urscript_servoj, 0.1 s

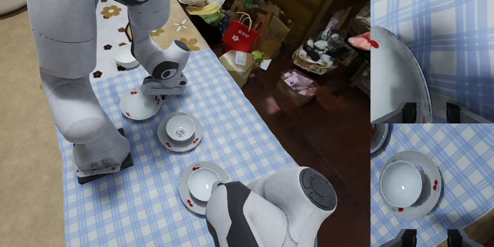R joints 31 15 18 -129 14 142 33, 329 25 167, -18 14 -97, 75 -63 -23, 31. L joints 10 22 18 -153 11 152 -27, 258 583 23, -42 0 -91, 91 0 -42, 31. Camera 151 -3 774, 19 47 -86, 93 -37 0
servoj([0.5492, 0.2648, 0.3191, -2.2561, 0.2404, 2.4858, 0.5787]) # right
rq_move(155) # right
servoj([0.1817, 0.3846, 0.3204, -2.6756, 0.1852, 2.6538, -0.4657]) # left
rq_move(155) # left

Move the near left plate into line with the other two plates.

rq_move(156) # right
servoj([0.1813, 0.3759, 0.3214, -2.6800, 0.1853, 2.6466, -0.4657]) # left
rq_move(162) # left
